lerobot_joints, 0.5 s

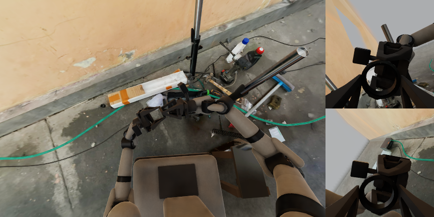R joints -27 38 -37 -103 75 43 -51, 405 60 405, -15 99 2, 59 10 -80, 50. L joints 20 24 -3 -109 31 -43 -70, 398 76 397, 25 -85 46, -79 -45 -41, 50. Camera 256 98 946, 28 -6 -96, -6 -100 4
{"right_j1.pos": -26.7, "right_j2.pos": 38.1, "right_j3.pos": -36.8, "right_j4.pos": -102.8, "right_j5.pos": 75.1, "right_j6.pos": 43.1, "right_j7.pos": -51.0, "right_grip.pos": 56, "left_j1.pos": 19.7, "left_j2.pos": 23.5, "left_j3.pos": -2.8, "left_j4.pos": -109.0, "left_j5.pos": 31.2, "left_j6.pos": -43.2, "left_j7.pos": -69.5, "left_grip.pos": 56}

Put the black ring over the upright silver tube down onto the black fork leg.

{"right_j1.pos": -26.6, "right_j2.pos": 38.2, "right_j3.pos": -36.9, "right_j4.pos": -102.9, "right_j5.pos": 75.2, "right_j6.pos": 42.7, "right_j7.pos": -51.1, "right_grip.pos": 10, "left_j1.pos": 19.7, "left_j2.pos": 23.5, "left_j3.pos": -2.8, "left_j4.pos": -109.0, "left_j5.pos": 31.2, "left_j6.pos": -43.3, "left_j7.pos": -69.5, "left_grip.pos": 9}
